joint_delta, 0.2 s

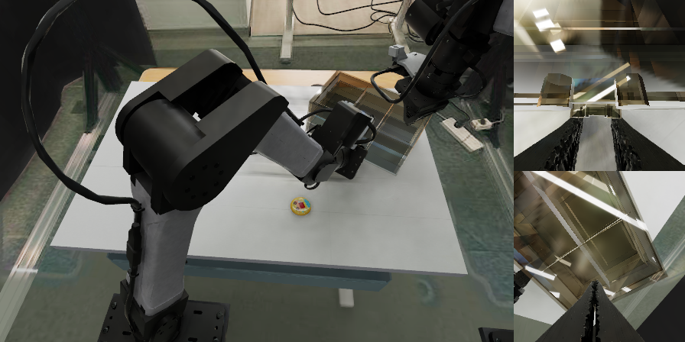R joints 25 121 110 -72 0 0, 394 -121 112, 10 5 -99, 42 -91 0, 3. L joints -44 116 58 16 -9 -8, 376 -14 21, 63 -40 -66, -53 -85 1, 34. Camera -55 123 558, 56 9 -82, 9 -99 -5

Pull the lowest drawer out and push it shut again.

R501520473501500497499 L497486476513492498495
